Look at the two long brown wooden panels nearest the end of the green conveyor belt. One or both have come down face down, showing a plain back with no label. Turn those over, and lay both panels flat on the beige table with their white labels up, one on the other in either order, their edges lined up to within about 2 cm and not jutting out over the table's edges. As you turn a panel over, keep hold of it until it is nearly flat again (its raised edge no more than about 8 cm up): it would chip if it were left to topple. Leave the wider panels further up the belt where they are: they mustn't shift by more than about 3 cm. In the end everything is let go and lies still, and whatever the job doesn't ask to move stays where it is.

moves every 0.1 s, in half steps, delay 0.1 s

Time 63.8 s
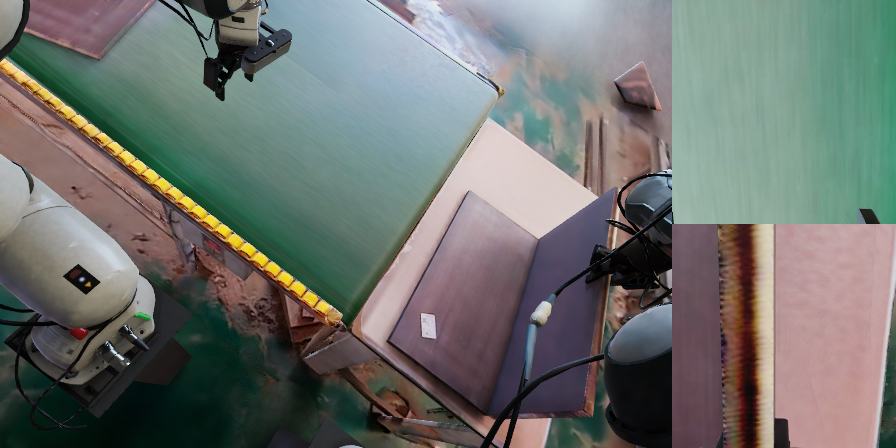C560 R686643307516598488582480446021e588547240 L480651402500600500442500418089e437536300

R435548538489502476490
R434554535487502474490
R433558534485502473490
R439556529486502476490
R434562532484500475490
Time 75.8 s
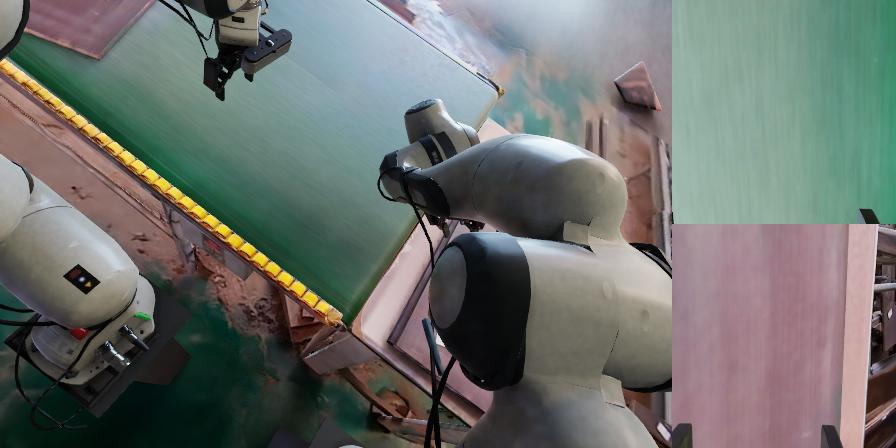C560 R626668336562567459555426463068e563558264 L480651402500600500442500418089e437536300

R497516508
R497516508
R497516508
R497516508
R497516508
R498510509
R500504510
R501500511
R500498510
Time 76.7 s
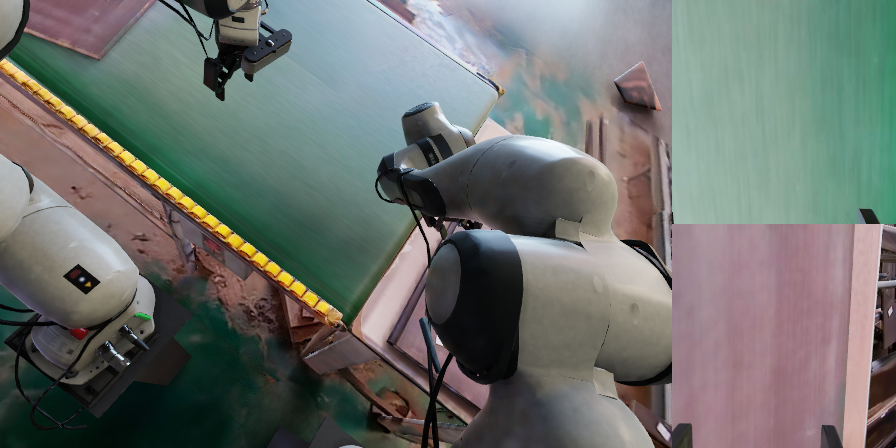C560 R626670336562567459556425463068e563559265 L480651402500600500442500418089e437536300

R501498508
R501500508
R501500508
R501500508
R501500508
R501500508
R501498506
R502500504
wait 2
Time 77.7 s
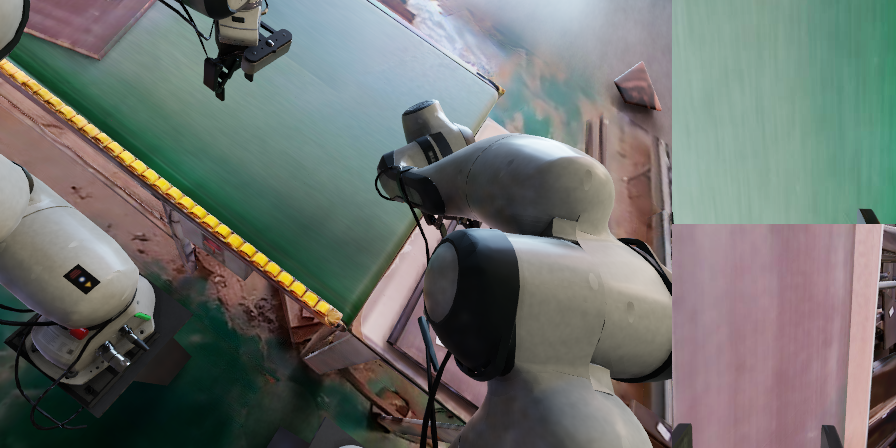C560 R626670337562567459556426463068e563560266 L480651402500600500442500418089e437536300

hold
hold
hold
hold
hold
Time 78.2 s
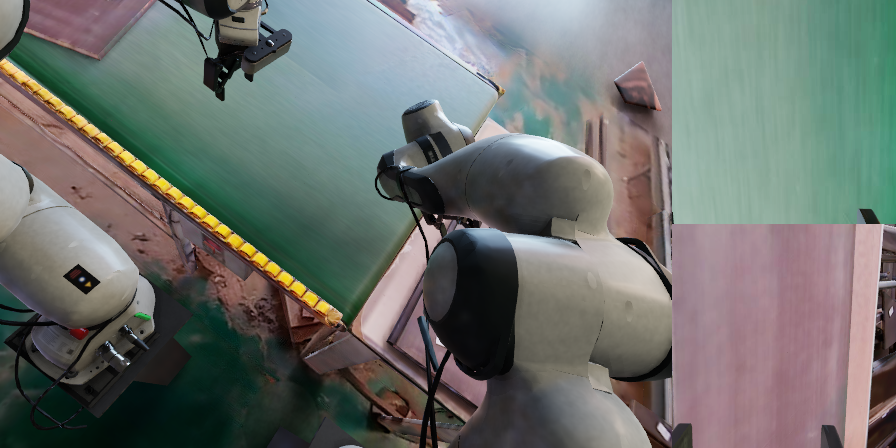C560 R626670337562567459556426463068e563560266 L480651402500600500442500418089e437536300

hold
hold
hold
hold
hold
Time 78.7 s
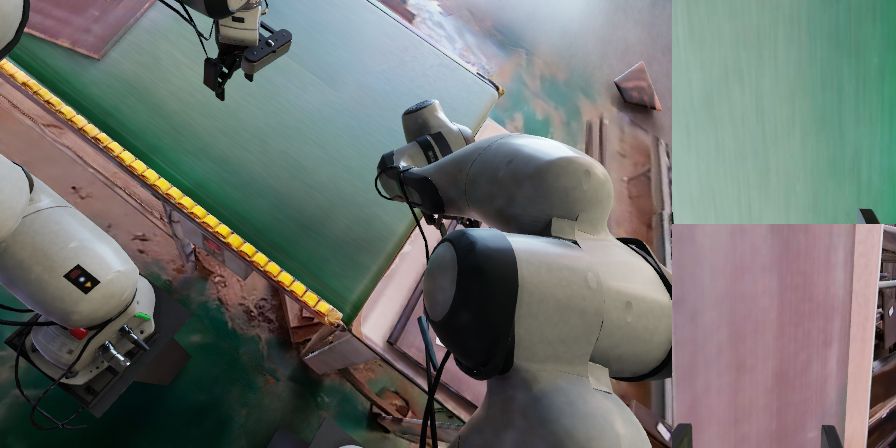C560 R626670337562567459556426463068e563560266 L480651402500600500442500418089e437536300

hold
hold
hold
hold
hold
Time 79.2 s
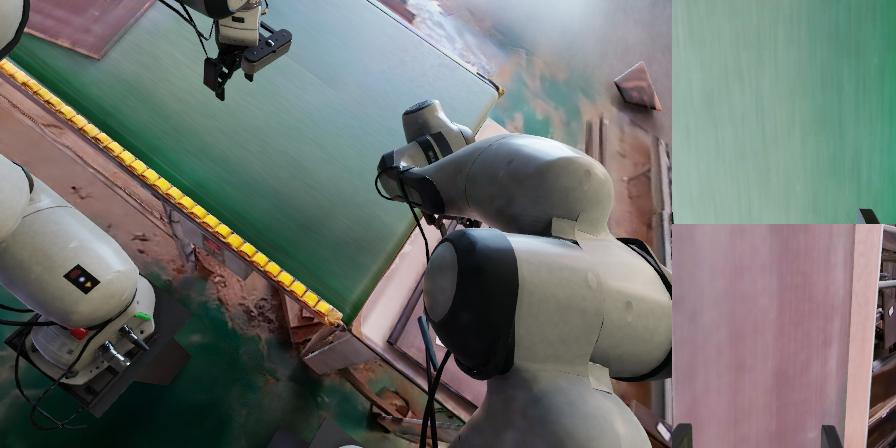C560 R626670337562567458555426463068e563560266 L480651402500600500442500418089e437536300

done
